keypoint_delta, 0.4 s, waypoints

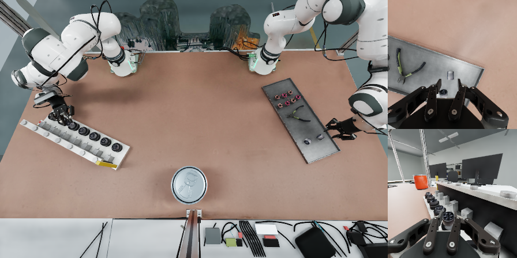R -799 852 351, 51 21 -84, -86 0 -52, 35. L 784 854 269, 0 100 0, 62 1 -78, 50. Camera 943, -2 94 33, 100 2 0

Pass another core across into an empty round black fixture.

R497505495469504483530503520 L498500498504500496498501503
